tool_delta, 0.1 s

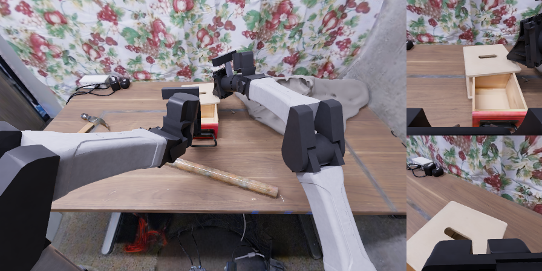R 43 424 640, -57 41 72, 78 -3 63, 0. L -58 412 442, -1 36 93, 100 0 2, 43. Camera 545, -1 73 69, 100 1 0

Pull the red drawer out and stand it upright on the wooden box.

R484496504502496502500 L505500534500500500500
